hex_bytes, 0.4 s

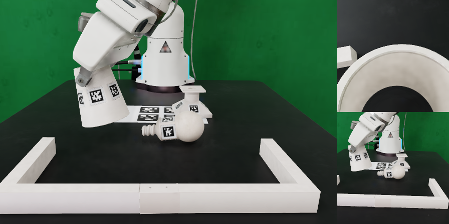R -128 104 542, -57 82 7, 16 2 99, 68. Camera 231, 1 30 95, 100 -2 0

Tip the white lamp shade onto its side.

95083970D810469860A8F
